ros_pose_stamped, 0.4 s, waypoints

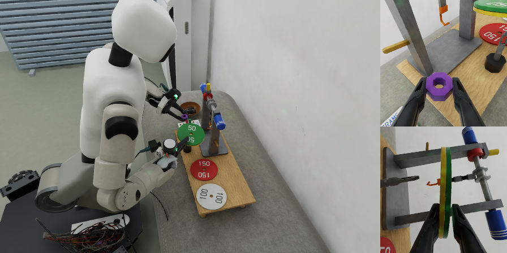R 199 -53 167, 74 67 9, 6 -19 98, 9. L 232 113 141, 68 -65 -35, -72 -68 -14, 26. Camera 41 -712 827, 19 73 -66, 97 -25 0
right_pose: {position: {x: 0.1988, y: -0.0532, z: 0.1666}, orientation: {x: 0.330, y: 0.590, z: 0.699, w: 0.232}}
right_gripper: {position: 0.0092}
left_pose: {position: {x: 0.2324, y: 0.1127, z: 0.1407}, orientation: {x: 0.735, y: -0.364, z: 0.545, w: 0.172}}
left_gripper: {position: 0.0257}

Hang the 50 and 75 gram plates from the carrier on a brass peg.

right_pose: {position: {x: 0.1994, y: -0.1012, z: 0.1747}, orientation: {x: 0.534, y: 0.408, z: 0.701, w: 0.238}}
right_gripper: {position: 0.0000}
left_pose: {position: {x: 0.2322, y: 0.1128, z: 0.1404}, orientation: {x: 0.735, y: -0.364, z: 0.545, w: 0.172}}
left_gripper: {position: 0.0000}
